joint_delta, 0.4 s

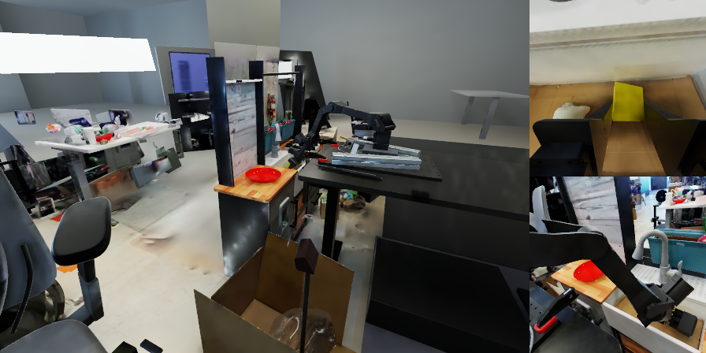R joints -30 174 107 7 -18 -22, 503 -229 37, 57 3 -82, -3 -100 -6, 33. Camera 1 1207 593, 40 -83 -38, -90 -43 0

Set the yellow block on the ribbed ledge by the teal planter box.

R491367425446495487487
